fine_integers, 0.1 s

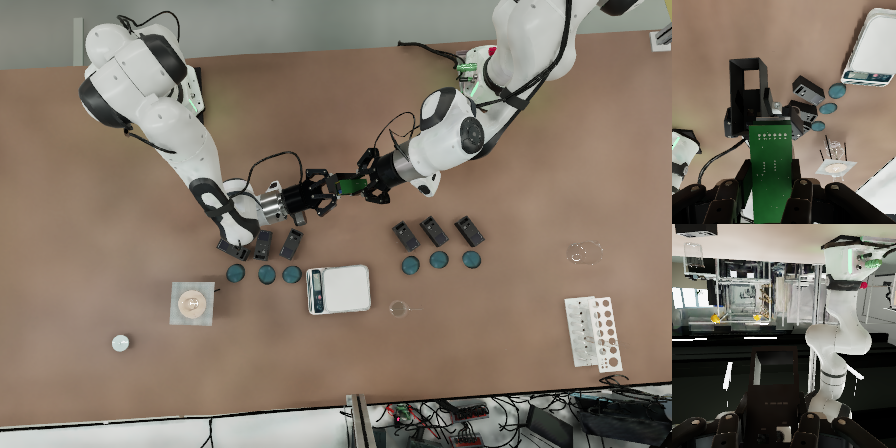R 337 2 263, -23 96 14, -97 -22 -6, 41. L 368 31 384, 9 -61 -79, 99 15 0, 35. Camera 584 -39 1525, -11 1 -99, 7 100 0
33658,246,26317,-12796,9500,14087,4124,36794,3082,38392,16858,19551,-5789,3458

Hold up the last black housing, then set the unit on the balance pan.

36808,1721,26700,-10870,9325,14580,111,36824,3058,38408,16855,19550,-5786,0
